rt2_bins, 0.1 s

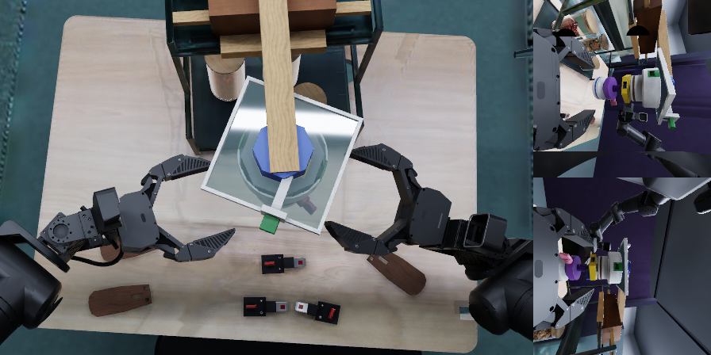R 347 -27 292, 23 93 29, 97 -24 1, 100. L 336 119 215, 37 -90 -23, -93 -38 -1, 100. Camera 167 53 1206, 20 1 -98, 6 -100 0

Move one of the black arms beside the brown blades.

0 122 125 122 120 124 133 102 119 123 120 133 128 122 114
